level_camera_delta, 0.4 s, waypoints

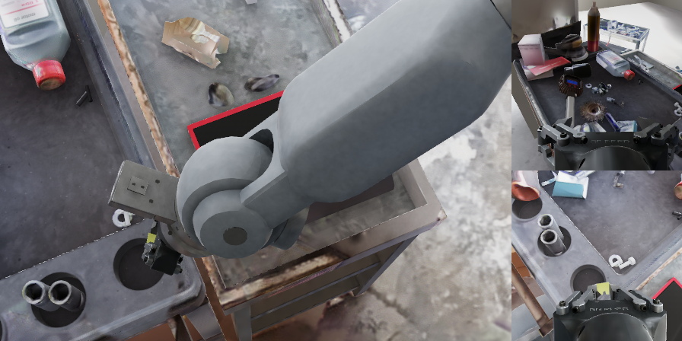R -125 829 190, -37 93 10, 25 0 97, 19. L -462 691 130, 19 59 78, 98 -5 -20, 102. Camera 865, 0 95 32, 100 0 0

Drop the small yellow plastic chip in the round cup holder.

R488500486501500501481
